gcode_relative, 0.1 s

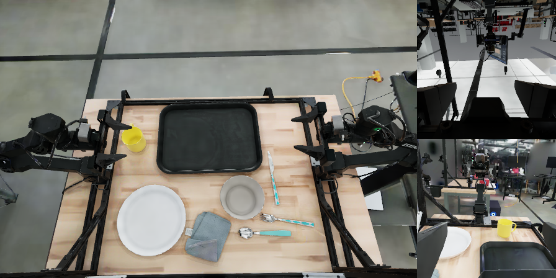R 8 -241 370, 3 100 -2, 100 -3 6, 80. L -7 247 372, -3 -100 0, 100 -3 4, 80. Camera -321 7 1024, 44 1 -90, -1 -100 -1

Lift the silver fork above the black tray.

T1 G91 G1 X-4.0 Y-2.0 Z-5.9 A-2.1 B1.3 C1.2 S79.8
